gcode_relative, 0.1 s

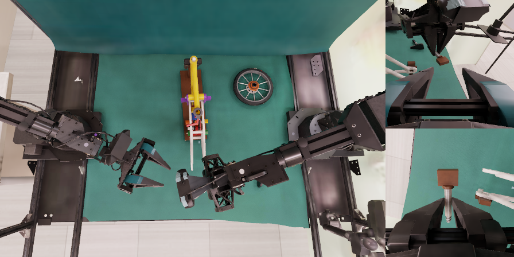R -185 -42 150, -16 15 -98, 96 24 -12, 9. L -156 97 220, -38 -91 -16, -90 33 28, 43. Camera -150 25 793, 22 -2 -97, 0 -100 2

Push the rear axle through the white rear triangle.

T1 G91 G1 X-0.9 Y5.8 Z6.1 A-0.1 B1.0 C-3.7 S0.0
T2 G91 G1 X0.0 Y0.0 Z0.0 A0.0 B0.0 C0.0 S43.8
